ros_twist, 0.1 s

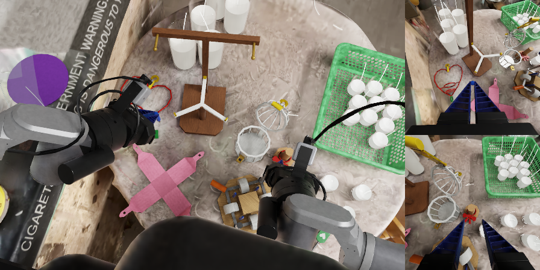R 381 -157 110, 68 -3 -73, -4 -100 0, 43. L 389 199 191, 64 -30 -71, -42 -91 0, 10. Camera 138 7 914, 30 9 -95, 27 -96 0

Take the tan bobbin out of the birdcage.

right_twist: {linear: {x: -0.099, y: -0.074, z: 0.036}, angular: {x: 0.07, y: 0.24, z: 0.12}}
right_gripper: {position: 0.075}
left_twist: {linear: {x: 0.000, y: 0.000, z: 0.000}, angular: {x: 0.00, y: 0.00, z: 0.00}}
left_gripper: {position: 0.000}
